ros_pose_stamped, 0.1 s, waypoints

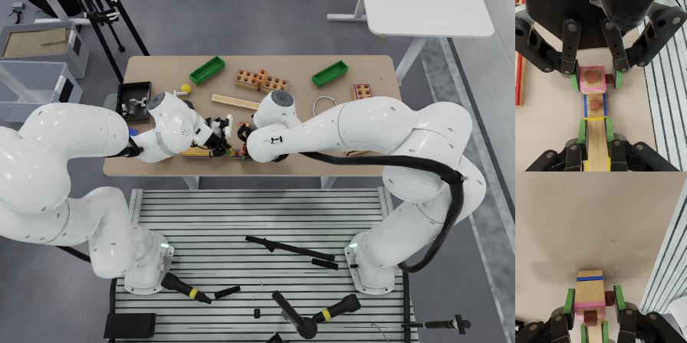R 340 52 34, 0 34 -94, -100 2 1, 43. L 347 119 47, -1 -52 -86, -100 1 1, 19. Camera -192 -1 1043, 41 1 -91, 0 -100 -1
right_pose: {position: {x: 0.3404, y: 0.0523, z: 0.0338}, orientation: {x: -0.689, y: 0.703, z: 0.124, w: 0.122}}
right_gripper: {position: 0.0429}
left_pose: {position: {x: 0.3466, y: 0.1187, z: 0.0467}, orientation: {x: 0.677, y: -0.685, z: 0.186, w: 0.194}}
left_gripper: {position: 0.0194}

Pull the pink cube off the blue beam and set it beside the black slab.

right_pose: {position: {x: 0.3384, y: 0.0523, z: 0.0438}, orientation: {x: -0.690, y: 0.705, z: 0.121, w: 0.115}}
right_gripper: {position: 0.0025}
left_pose: {position: {x: 0.3460, y: 0.1193, z: 0.0387}, orientation: {x: 0.679, y: -0.686, z: 0.181, w: 0.189}}
left_gripper: {position: 0.0195}
